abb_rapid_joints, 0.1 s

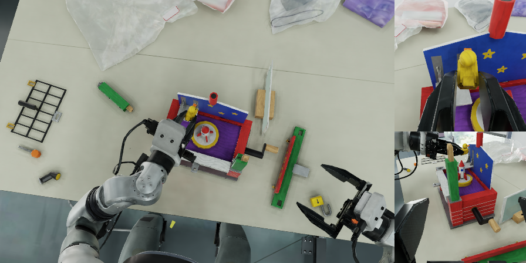R joints -57 -105 98 3 108 -47 77, 233 -220 193, 44 89 -13, 90 -44 -1, 82. L joints -36 26 -20 -40 -62 58 52, 334 36 156, 92 -29 -27, -30 -95 1, 17. Camera 141 -16 837, 24 4 -97, 17 -98 0
T_ROB_R: MoveAbsJ [-57.0,-105.3,97.9,3.2,108.2,-46.6,77.3], vmax, fine, tool0;
T_ROB_R: g_MoveTo 81.7;
T_ROB_L: MoveAbsJ [-36.2,25.6,-19.5,-40.2,-62.5,57.9,52.2], vmax, fine, tool0;
T_ROB_L: g_MoveTo 17.4;

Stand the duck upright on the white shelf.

T_ROB_R: g_MoveTo 82.5;
T_ROB_L: MoveAbsJ [-36.6,25.5,-19.0,-35.0,-62.7,58.6,52.3], vmax, fine, tool0;
T_ROB_L: g_MoveTo 0.0;
